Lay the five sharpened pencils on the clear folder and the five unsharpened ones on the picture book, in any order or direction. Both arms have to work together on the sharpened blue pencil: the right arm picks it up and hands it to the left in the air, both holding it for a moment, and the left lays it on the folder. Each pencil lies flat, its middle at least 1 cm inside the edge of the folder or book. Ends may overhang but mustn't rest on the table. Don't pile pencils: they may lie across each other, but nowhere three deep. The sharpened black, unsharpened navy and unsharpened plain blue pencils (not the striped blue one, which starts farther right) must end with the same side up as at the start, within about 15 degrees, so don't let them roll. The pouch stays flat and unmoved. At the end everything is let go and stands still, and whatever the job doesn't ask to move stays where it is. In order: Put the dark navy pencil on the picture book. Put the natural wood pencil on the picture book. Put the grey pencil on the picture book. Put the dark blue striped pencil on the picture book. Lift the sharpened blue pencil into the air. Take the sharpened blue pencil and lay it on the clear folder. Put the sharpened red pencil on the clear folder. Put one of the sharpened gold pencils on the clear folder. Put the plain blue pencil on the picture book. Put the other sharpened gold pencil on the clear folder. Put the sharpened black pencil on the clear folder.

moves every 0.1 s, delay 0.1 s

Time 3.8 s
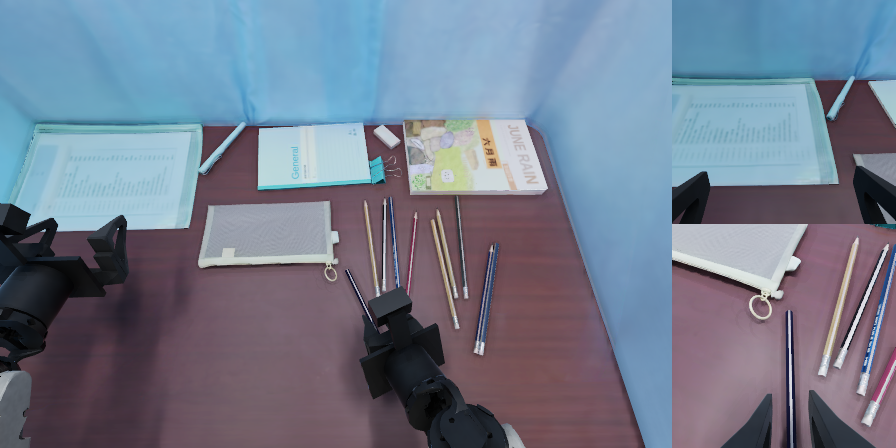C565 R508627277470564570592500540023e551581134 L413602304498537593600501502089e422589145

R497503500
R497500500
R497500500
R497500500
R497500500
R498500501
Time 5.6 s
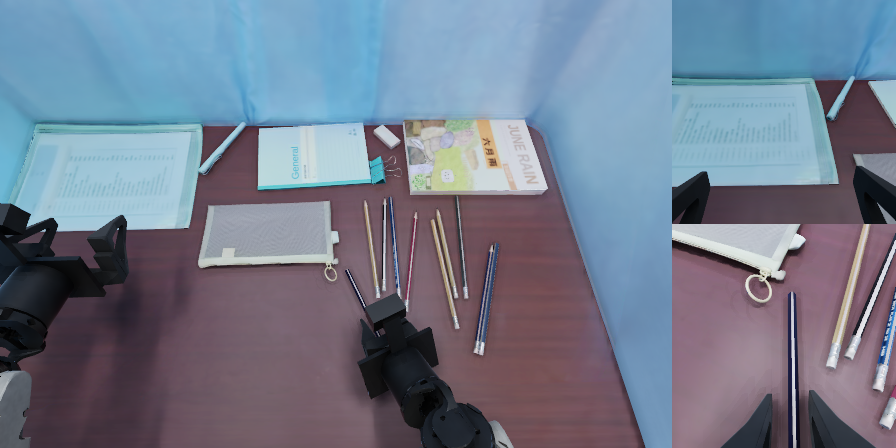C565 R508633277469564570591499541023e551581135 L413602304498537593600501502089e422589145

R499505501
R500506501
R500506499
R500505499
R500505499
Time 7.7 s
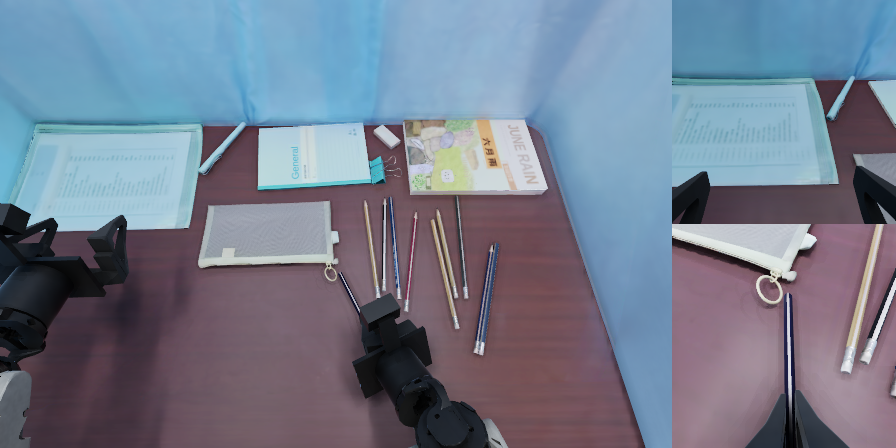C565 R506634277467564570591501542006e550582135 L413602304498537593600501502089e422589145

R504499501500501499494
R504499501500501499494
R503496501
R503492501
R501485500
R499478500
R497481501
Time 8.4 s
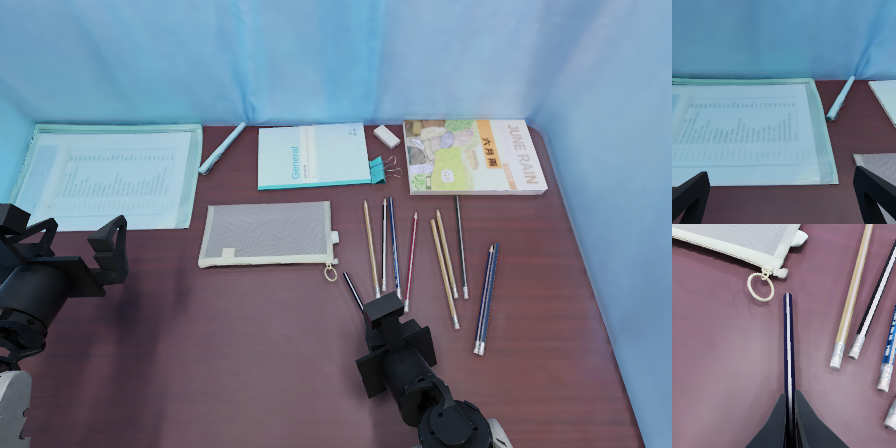C565 R507632277469566569591500541006e550582135 L413602304498537593600501502089e422589145

R497489502
R498495501
R498496500
R498496501
R498497500
R499498500
R499498500
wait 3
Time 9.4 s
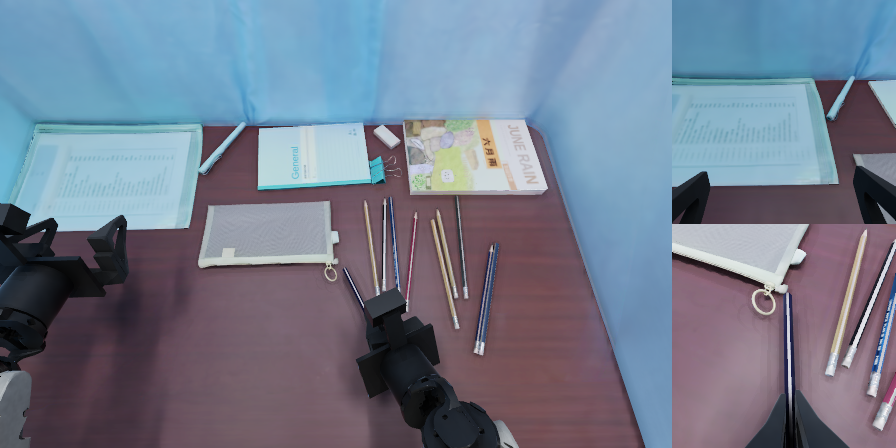C565 R507628277469565570591500541006e551581135 L413602304498537593600501502089e422589145

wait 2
R501490502
R503480503
R511475512501505500494
R517477519501508500494
R521485524500510500494
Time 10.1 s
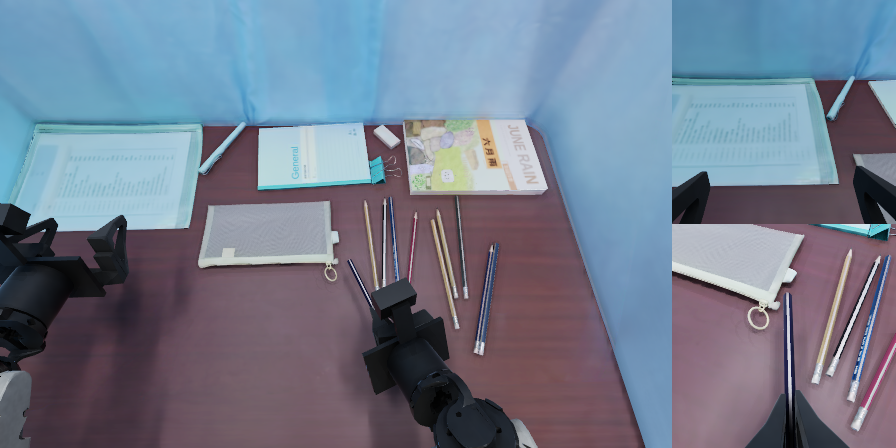C565 R510622279471565571592499538006e550582136 L413602304498537593600501502089e422589145

R521488528500510501494
R524494530500510500494
R523497530501510500494
R523500529500510501494
R523501529500510501494
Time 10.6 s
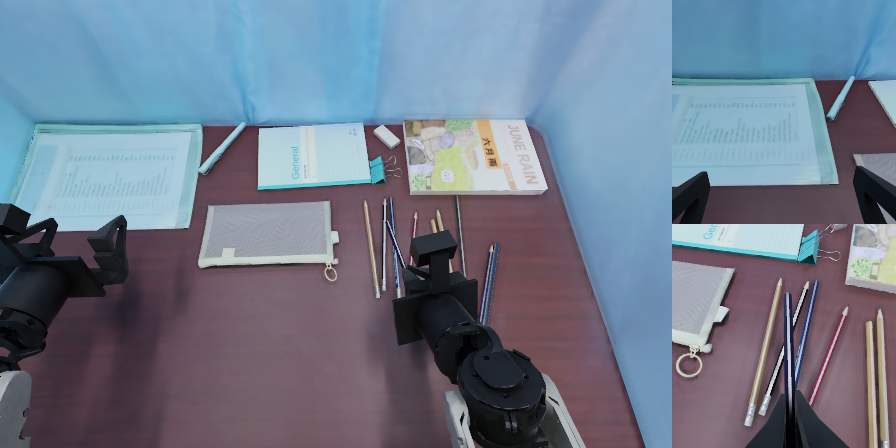C565 R521617292483564575597499523006e543588144 L413602304498537593600501502089e422589145

R523500529500510500494
R523500529500510500494
R523500529500510501494
R523500529500510501494
R523500529500510501494
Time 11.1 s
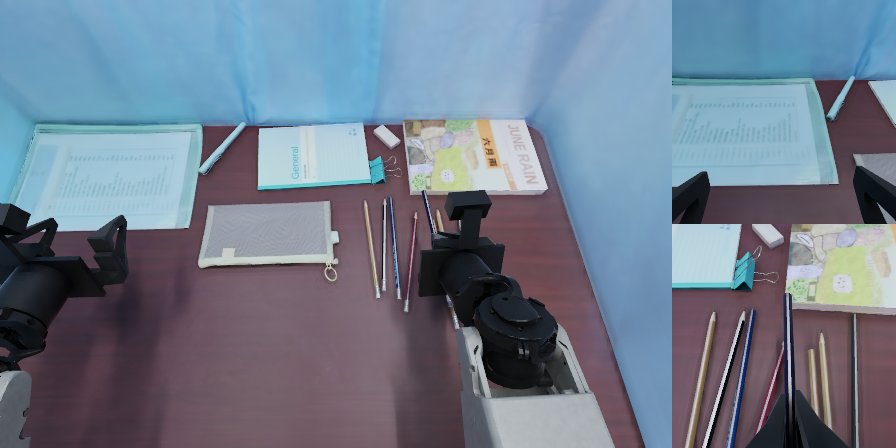C565 R534617306496564577600499506006e535593156 L413602304498537593600501502089e422589145

R522500529500509501494
R522500529500509501494e495508532
R523499529500510500494e497507533
R524499530500510500494
R525499530500510500494
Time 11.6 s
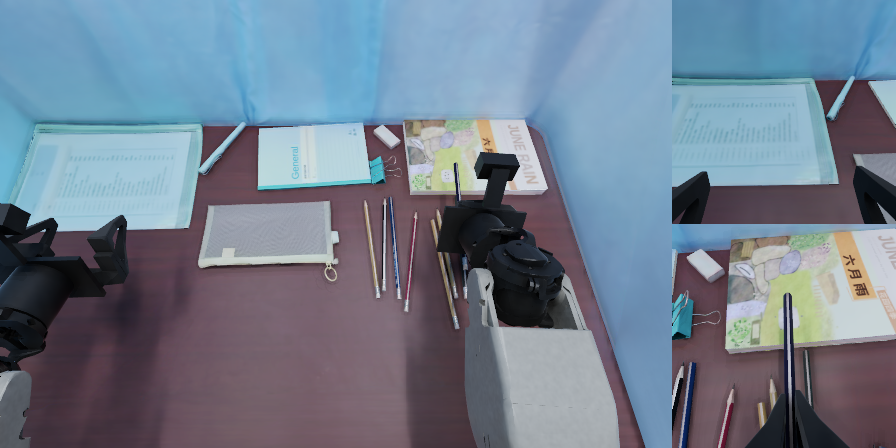C565 R546618319509564576599499489006e531597171 L413602304498537593600501502089e422589145

R522500530500509501494
R520500529500509501494e498503534
R522500529500509501494e502502534
R523500529500509500494
R526499529500510500494
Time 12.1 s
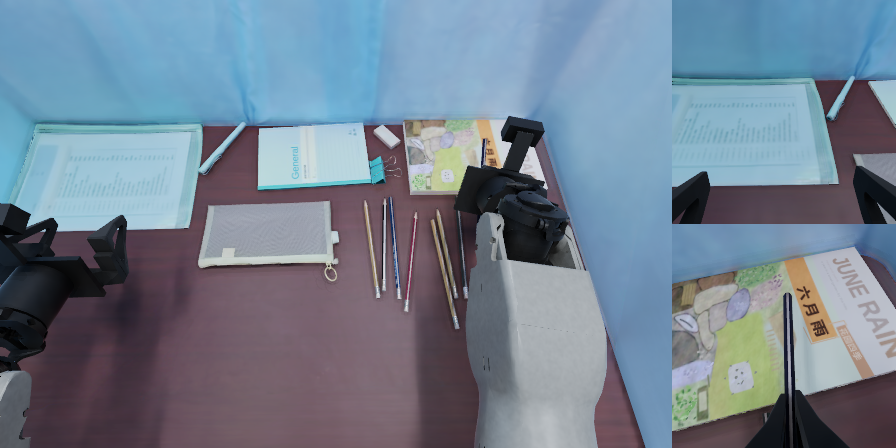C565 R558618333521564574596500473006e528599187 L413602304498537593600501502089e422589145

R524499529500510501494
R519502530500509501494e504498534
R519504529501508501494e509497532
R515503519500505500494
R512507513500505499494
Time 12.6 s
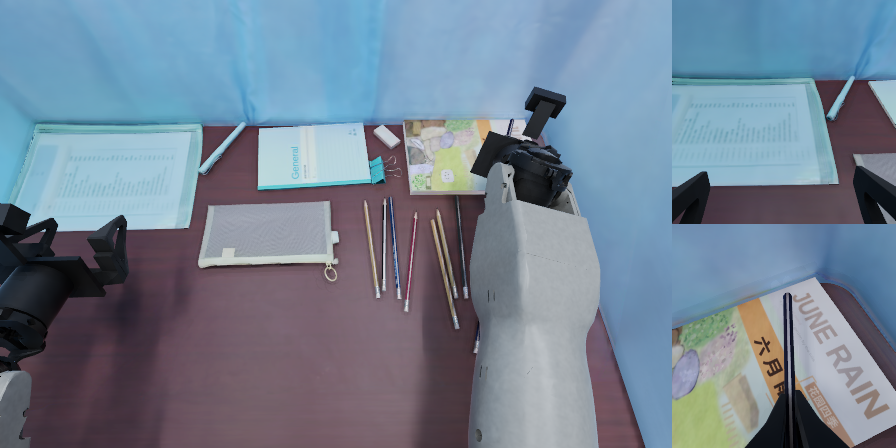C565 R569619345531564570591500459006e529598202 L413602304498537593600501502089e422589145

R509511512500505500494e506498513
R507516511499505501494e508498513
R508510509499503500494
R506507506
R502507504
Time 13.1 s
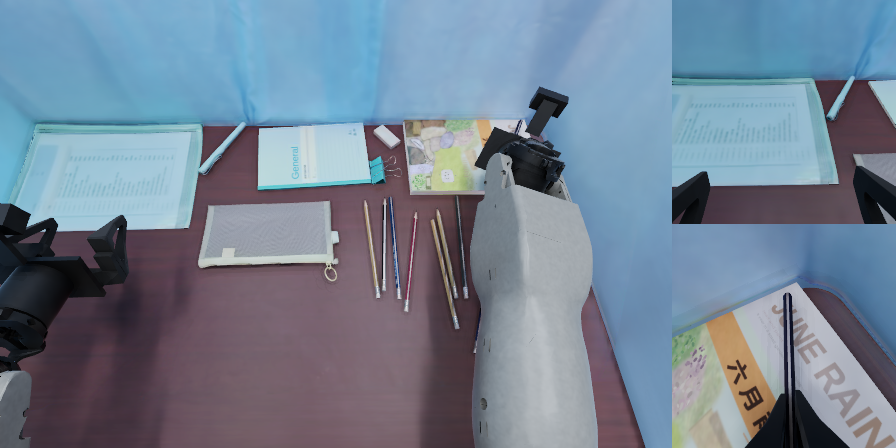C565 R574624350537565567588500452006e531598208 L413602304498537593600501502089e422589145

R501509502
R500510501e511500499
R500509501e513500498
R502508501
R503507499
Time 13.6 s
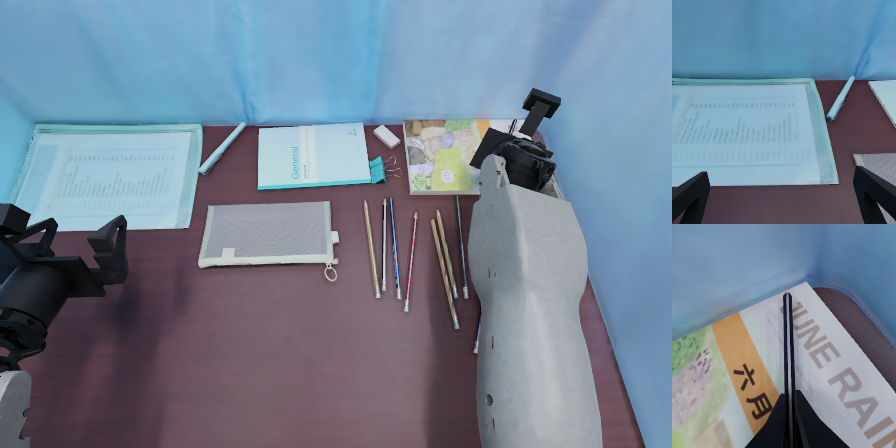C565 R574627352536564568588501453006e534597208 L413602304498537593600501502089e422589145

R501507499
R500504499500501500519
R500503499500501500519e505500499
R500502499499501500515e505500499
R501502499
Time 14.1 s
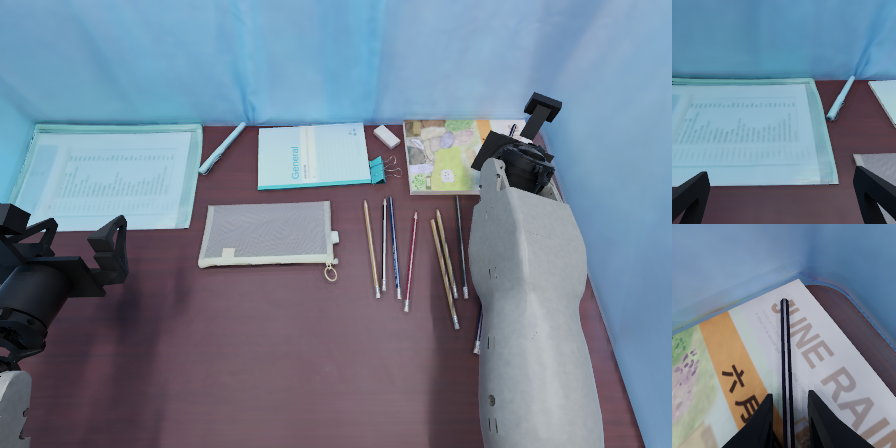C565 R575628351537564567587501451022e535597208 L413602304498537593600501502089e422589145

R501502500
R499502500
hold
hold
hold
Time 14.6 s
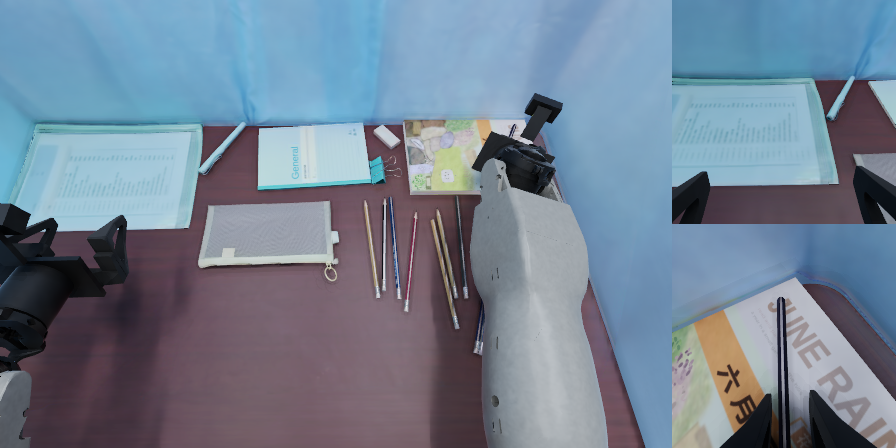C565 R575629351538564567587500451023e536598207 L413602304498537593600501502089e422589145

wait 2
R499491499
R498482497
R493479487504496499500
R486484477507493498500e514504461
R484497465506492497500
R489505461504493496500
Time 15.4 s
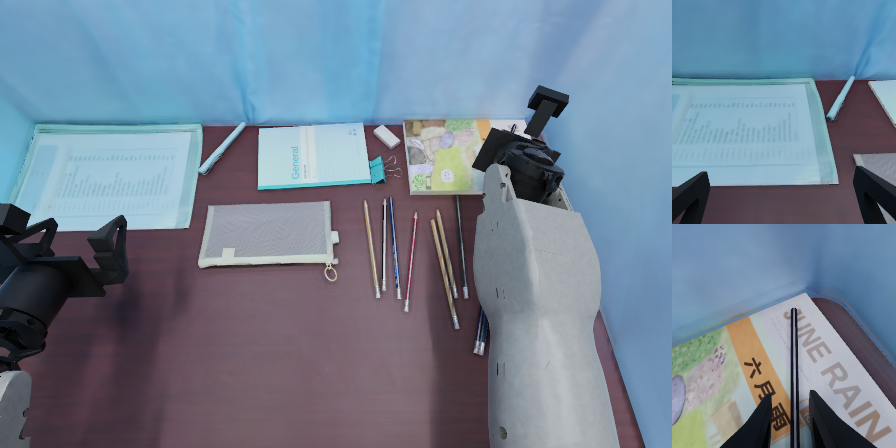C565 R569622344534559573591501458023e538598197 L413602304498537593600501502089e422589145

R489502464505493497500
R487498467505492497500
R485499468504492498500
R486500467504492498500
R486501466503492499500
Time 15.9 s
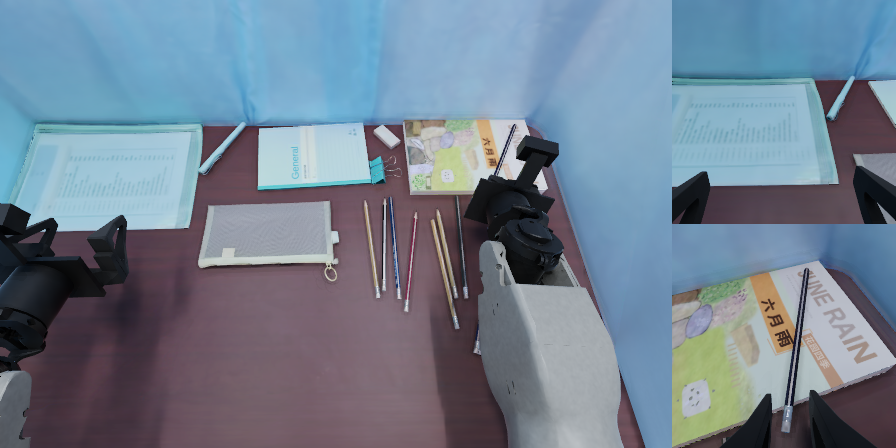C565 R563622330527552581595501468023e544597177 L413602304498537593600501502089e422589145

R485501465501492499500
R485500466500492499500
R485498468501492499500
R485499467500492500500
R485500466498492500500
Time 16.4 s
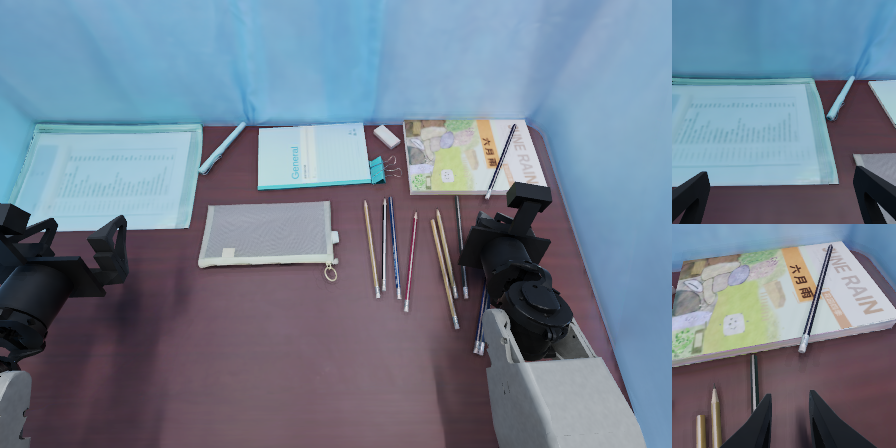C565 R556622314516550585598500482023e550593159 L413602304498537593600501502089e422589145

R485500467497492500500
R484499467496492500500
R484500467495491500500
R484500467495491500500
R484501467494492500500
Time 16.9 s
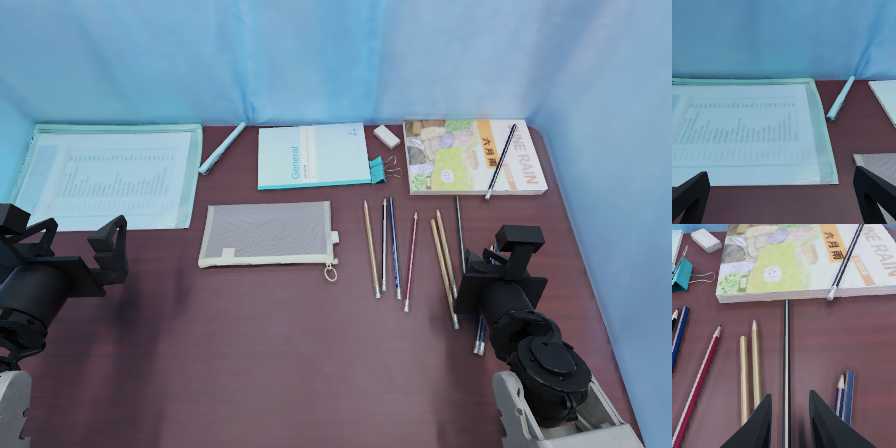C565 R548622298504556583600500495023e557586145 L413602304498537593600501502089e422589145

R485502469494493500500
R489501480496495500500
R493504485497496500500
R493507487497496500500
R493506488498496500500
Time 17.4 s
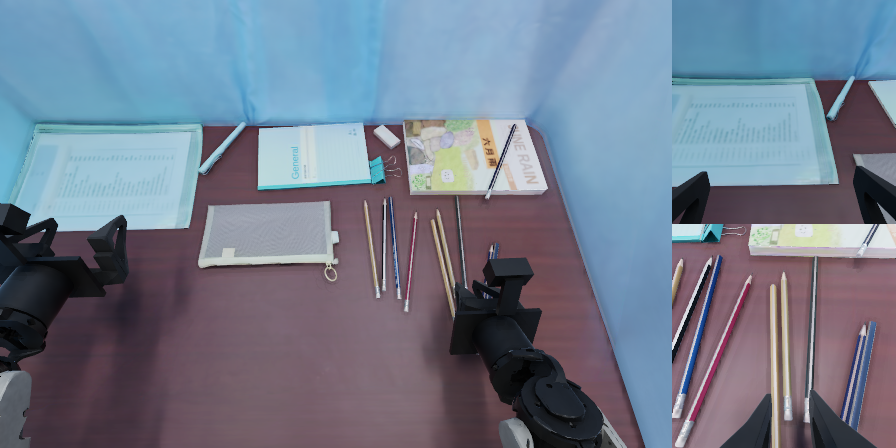C565 R543624287497562578600499505023e561580138 L413602304498537593600501502089e422589145

R494506489498497500500
R497503493
R498503497
R498505500
R498506500
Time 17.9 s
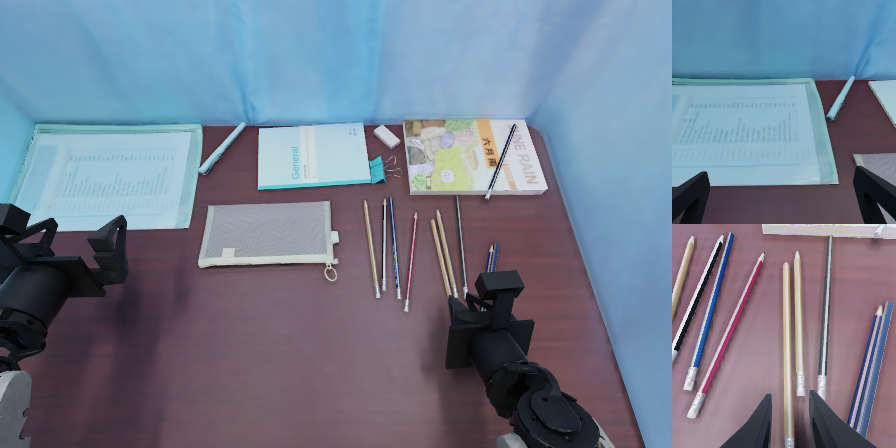C565 R541627283494564576600500507023e563578136 L413602304498537593600501502089e422589145

R499508500
R500507500
R500505501
hold
hold
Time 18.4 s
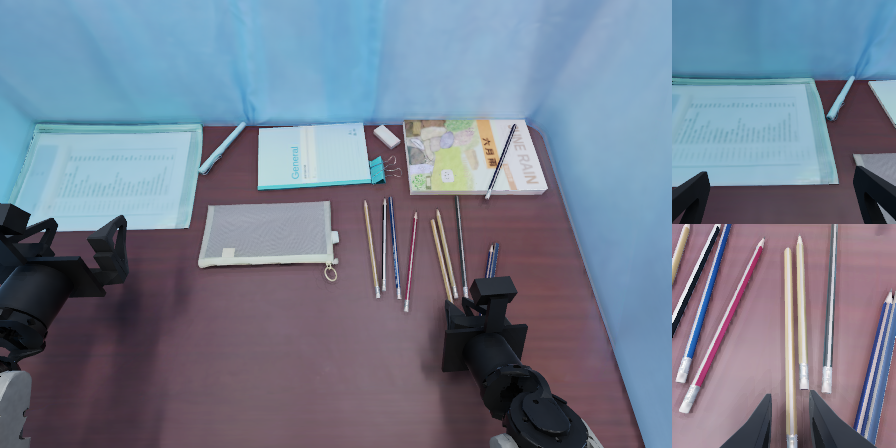C565 R541630283494565576600500508023e563578136 L413602304498537593600501502089e422589145

R499498501
R499498501
hold
R499502501
R499504500
R499508500
R501511499
R501509500
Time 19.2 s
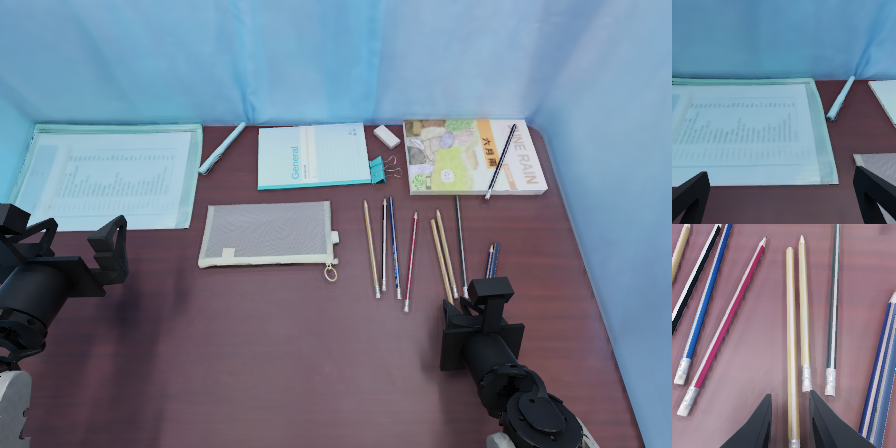C565 R540632283494564577600500508023e563579136 L413602304498537593600501502089e422589145

R500506500
R499502500500500500476
R500501500500500500476
R501501500499500500490
R501501500499500500494
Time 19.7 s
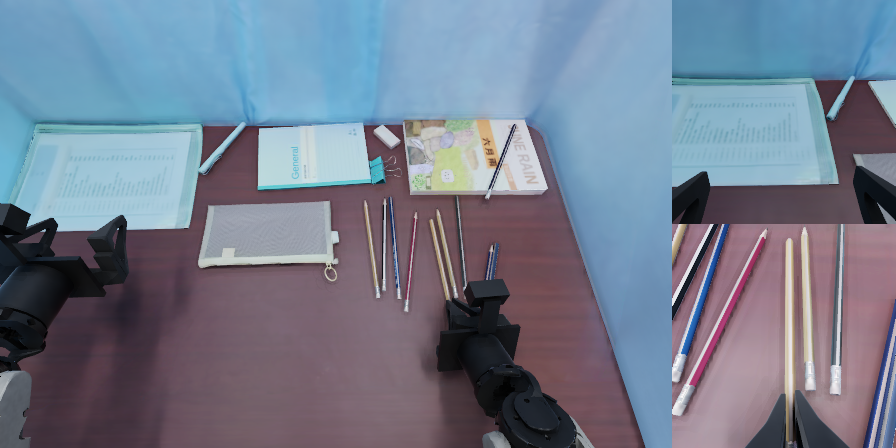C565 R540634283493564577600500508006e563579136 L413602304498537593600501502089e422589145

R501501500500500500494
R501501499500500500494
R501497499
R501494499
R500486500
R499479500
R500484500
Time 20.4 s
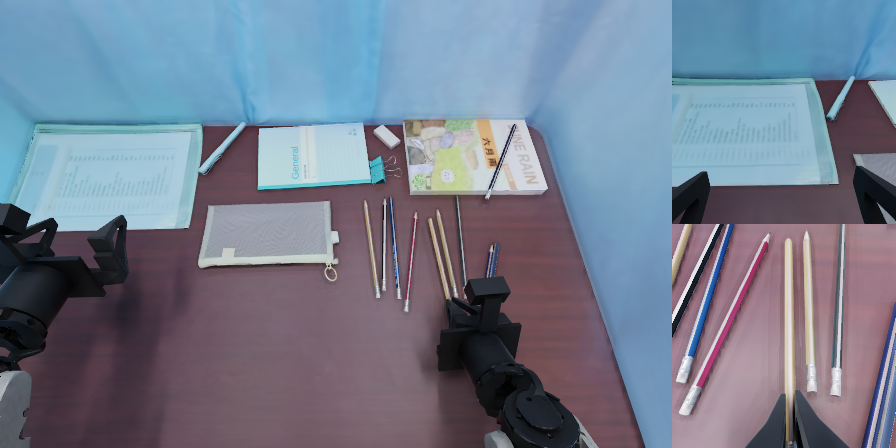C565 R540631283493564576600500509003e563579136 L413602304498537593600501502089e422589145

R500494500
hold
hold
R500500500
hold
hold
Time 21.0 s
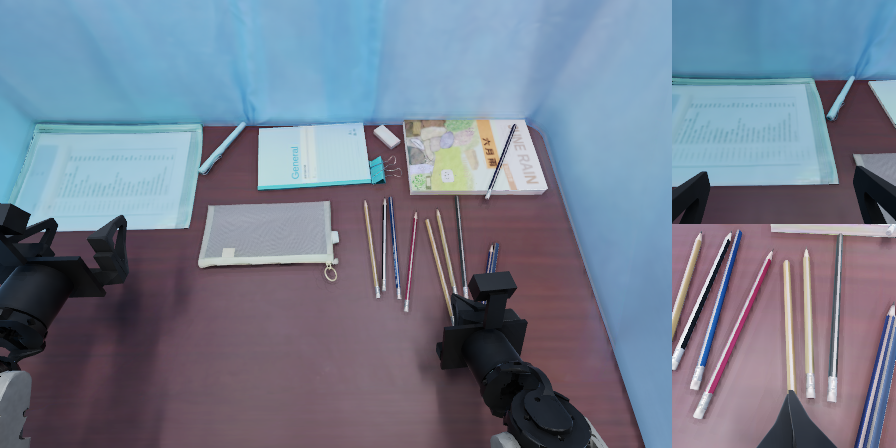C565 R539628284493564577600500509000e563579136 L413602304498537593600501502089e422589145

hold
R500495504
R500490507
R499492519501499500500
R499492528
R499495524
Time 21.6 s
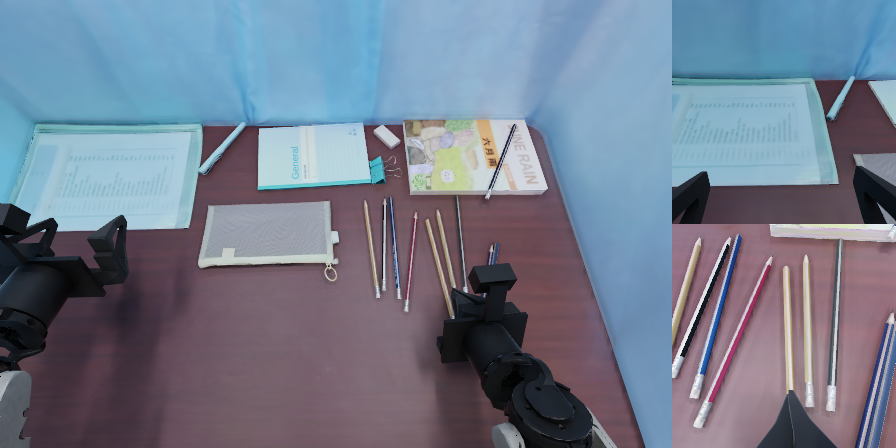C565 R540626287493564576600500509000e563580139 L413602304498537593600501502089e422589145

R499498519501498500500
R497501515
R498503515
R499499515
R498502509e506502510
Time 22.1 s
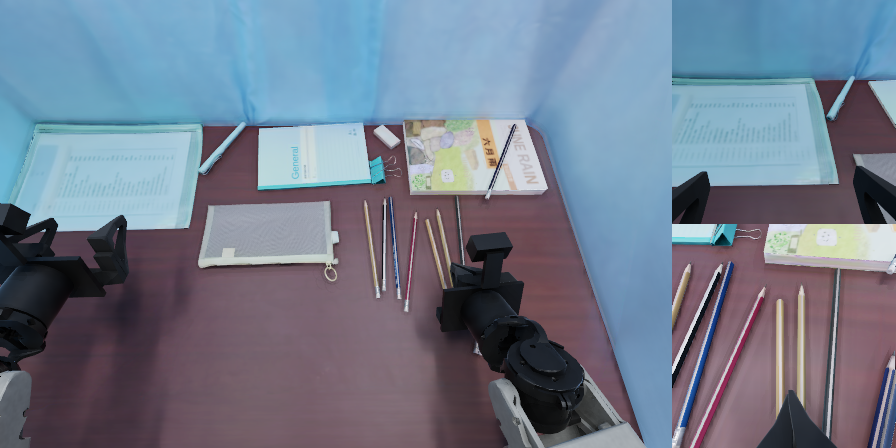C565 R540626296492564577599499511000e564584147 L413602304498537593600501502089e422589145

R498506503e507500505
R499508500
R500507501
R499507500
R499506500
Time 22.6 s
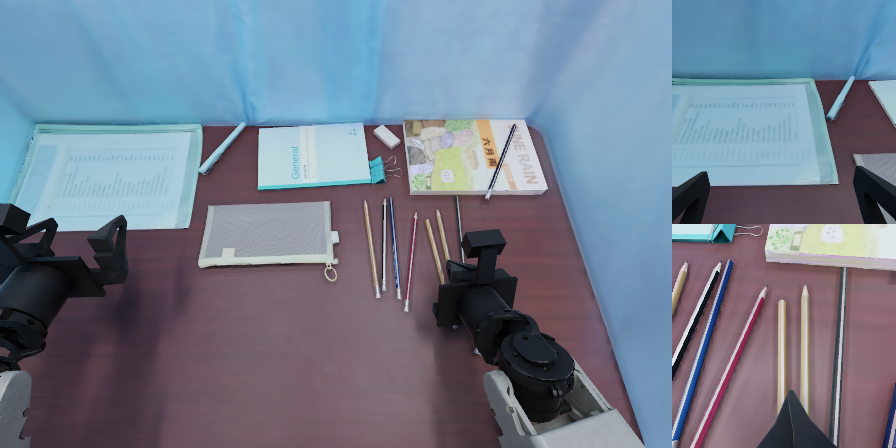C565 R540629297491564576599500511000e566585149 L413602304498537593600501502089e422589145

R499502500
hold
R498500501
R498499501
R498499501
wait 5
R501501500
R502502500
R502506500
R501510499
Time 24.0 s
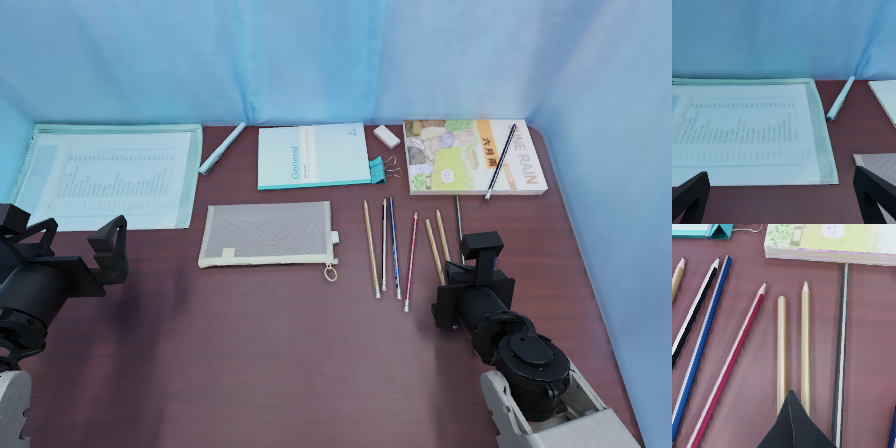C565 R540630297492564577599500511000e566585150 L413602304498537593600501502089e422589145

R500509499
R500506499
R500503500
R500502500
R498502500
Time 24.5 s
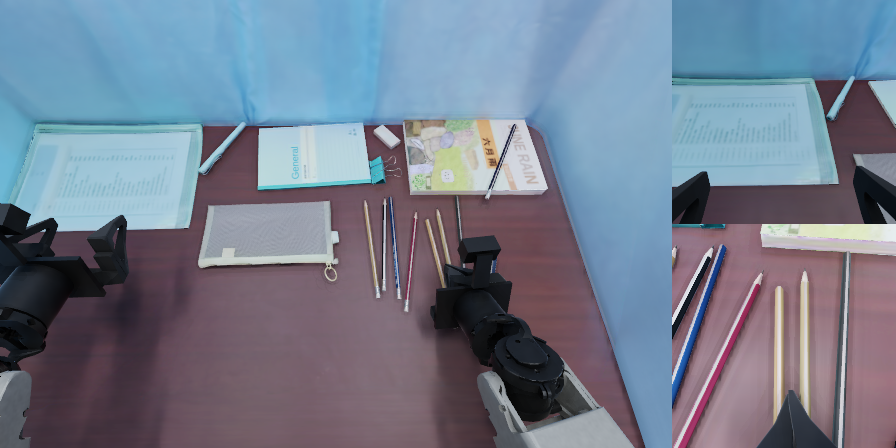C565 R540633297492564577599500511000e566585150 L413602304498537593600501502089e422589145

R496501499
R493501498
R491501498
R492495498
R496490499
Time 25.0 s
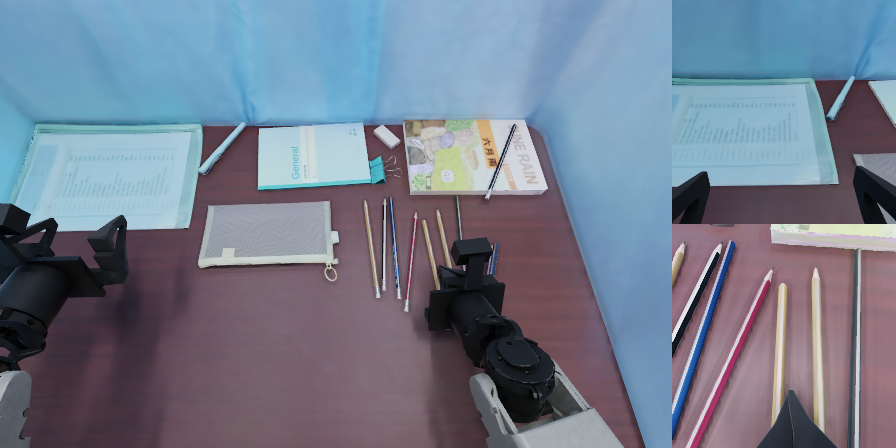C565 R538633297492564577599500511000e565585150 L413602304498537593600501502089e422589145

R495485499500500500523
R493484499499500500523
R495493499500500500518
R498502500
R500508498
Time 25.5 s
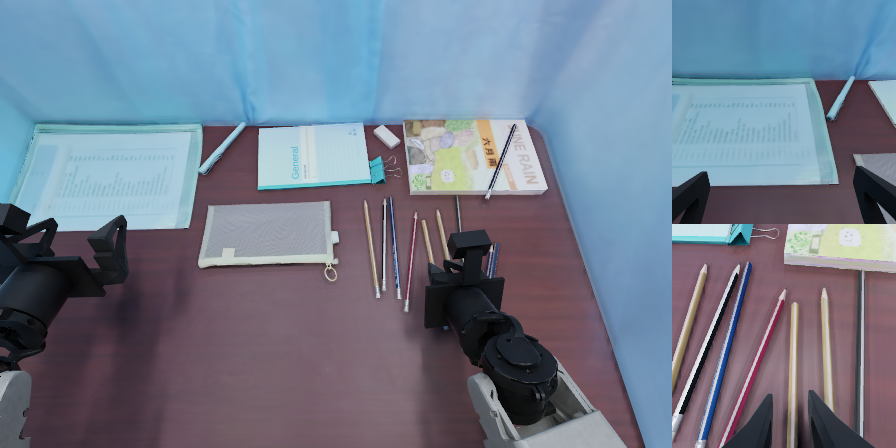C565 R535628297491563577599499512022e564585149 L413602304498537593600501502089e422589145

R501507499e505499501
R500503499e505499501
hold
hold
hold
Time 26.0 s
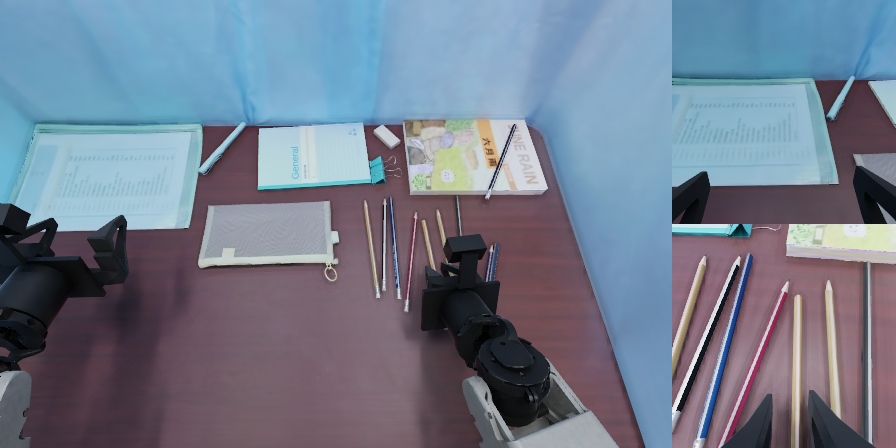C565 R534630296491564577599499512022e565585149 L413602304498537593600501502089e422589145

hold
R503502500
R504505500
R502508500
R501509500
R500507500
R500507500
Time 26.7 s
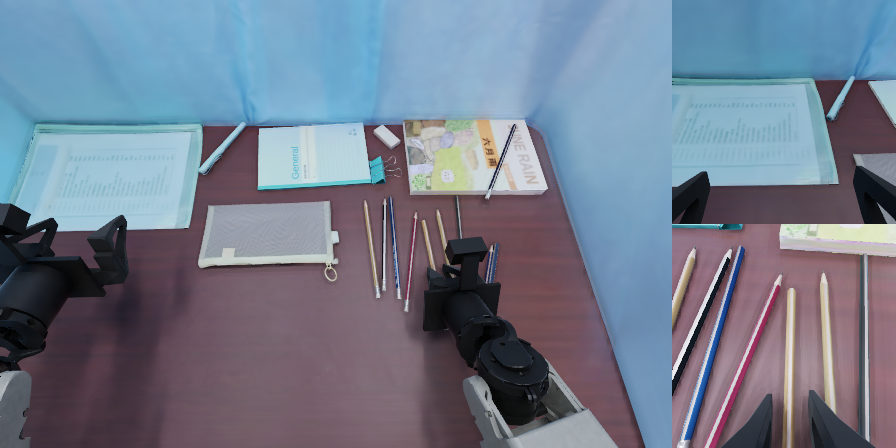C565 R536632296492564577599499511022e565585150 L413602304498537593600501502089e422589145

R499508500
R498508499
R498505499
R499504498
R499504498
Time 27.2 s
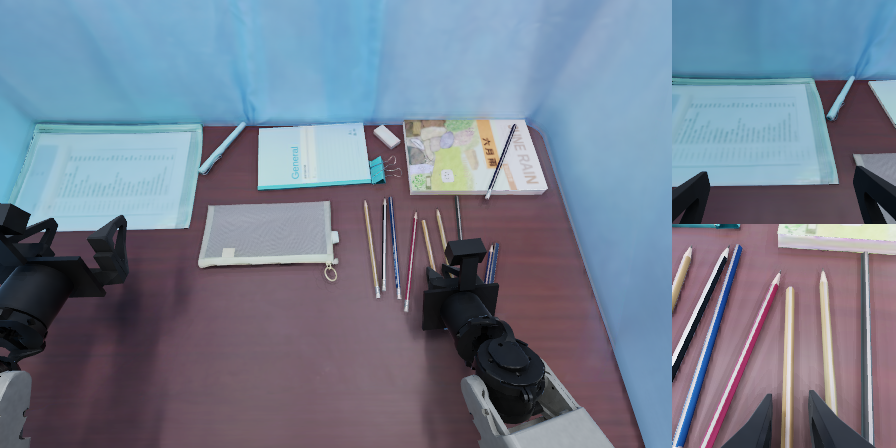C565 R536634297492563578599499511022e565585150 L413602304498537593600501502089e422589145

R499505498
R499505498
R499504498
R499504498
R499504498
R500503499
R500503499
R500503499
R499503498
R500504498
R500503499
R500503499
R500503498
R500501498
R500498498
R500498499499500500477
R500498500499500500477
